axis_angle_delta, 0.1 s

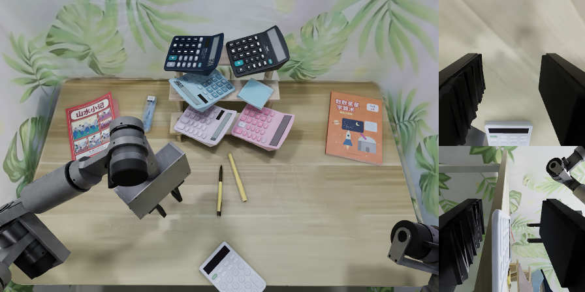R 99 4 16, 34 94 1, 1 -1 100, 43. L 334 189 80, -8 -8 -99, 71 -70 0, 40. Camera 118 81 779, 46 -2 -89, -2 -100 1

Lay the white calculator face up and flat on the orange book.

right position: 0.0 0.0 0.0; gripper: 4.3
left position: -0.2 -0.3 0.0; rotation: -0.96 0.00 -0.29 0.4; gripper: 4.1
